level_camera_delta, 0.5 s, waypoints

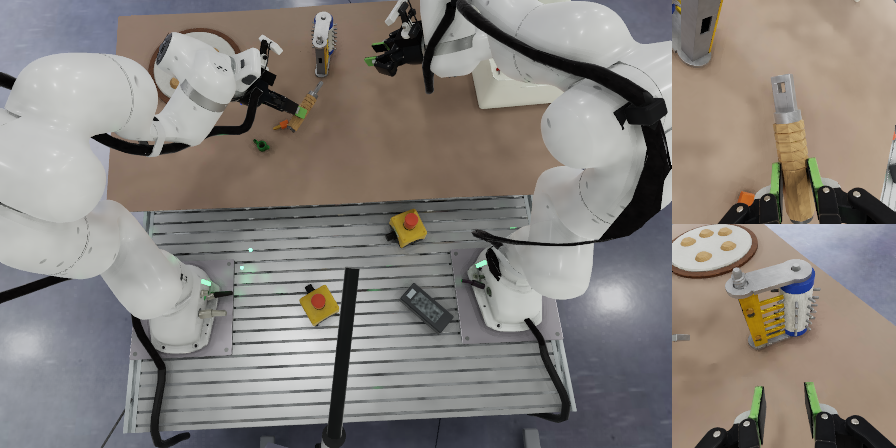R 86 984 737, -72 62 32, 42 1 91, 40. L -102 1010 596, 70 72 2, 59 -56 -58, 29. Camera 1083, -1 96 29, 100 1 0

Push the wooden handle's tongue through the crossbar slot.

R500500500500500500499 L524502527461464462471
